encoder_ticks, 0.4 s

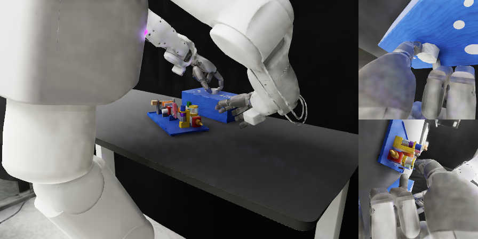R joints 34 -56 35 74 -73 27 25, 371 -197 91, -35 87 -35, -85 -14 50, 24, tips -41 -83 195, -38 -113 194, -19 -80 97, 0 -82 92, 20 -87 81. L joints 94 0 -56 42 -42 -8 6, 588 -26 95, -5 -34 -94, 99 -13 0, 30, tips -43 81 196, -42 120 197, -17 78 100, 1 80 93, 21 82 84. Camera -416 -699 347, 73 62 -30, 65 -76 0
2440,1411,2451,2890,1213,2354,2329,24,-41,-83,195,-38,-113,194,-19,-80,97,0,-82,92,20,-87,81,3113,2045,1410,2525,1568,1956,2111,30,-43,81,196,-42,120,197,-17,78,100,1,80,93,21,82,84

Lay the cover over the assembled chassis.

2440,1411,2451,2890,1213,2354,2329,26,-41,-83,194,-38,-112,194,-19,-80,96,0,-82,92,20,-88,81,3138,2035,1415,2557,1565,1958,2101,0,-43,81,196,-42,120,197,-17,78,100,1,80,93,21,82,84
